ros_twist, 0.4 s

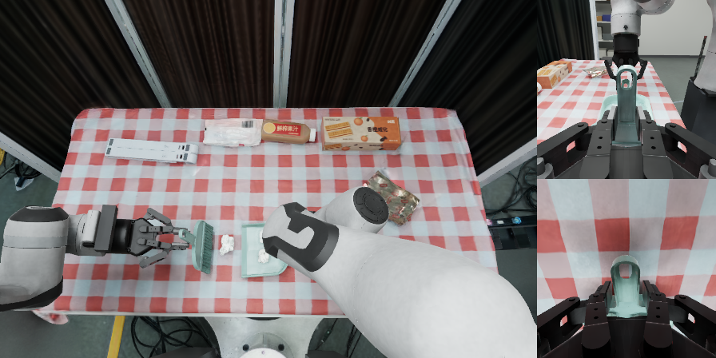R 360 -118 53, -2 28 -96, -100 -3 1, 34. L 349 158 148, 3 -97 -23, -100 -3 0, 20. Camera 187 -48 897, 39 2 -92, 2 -100 -1

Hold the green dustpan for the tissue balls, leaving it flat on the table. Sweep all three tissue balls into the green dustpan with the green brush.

right_twist: {linear: {x: -0.001, y: 0.000, z: -0.001}, angular: {x: 0.00, y: 0.00, z: 0.00}}
right_gripper: {position: 0.000}
left_twist: {linear: {x: 0.000, y: 0.000, z: -0.001}, angular: {x: 0.00, y: 0.00, z: 0.00}}
left_gripper: {position: 0.000}
